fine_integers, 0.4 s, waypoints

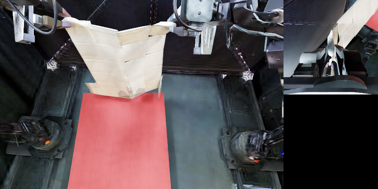R 201 -39 548, 43 72 -55, -77 -3 -64, 11. L 196 230 549, 40 -63 -67, 87 2 49, 11. Camera -154 21 848, 45 1 -89, 6 -100 1
20139,-3902,54815,-17519,12443,929,1145,19575,22994,54946,17608,14958,-1417,1136

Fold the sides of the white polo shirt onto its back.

19151,-4158,54615,-17471,12447,939,0,18765,23149,54746,17571,14967,-1373,0
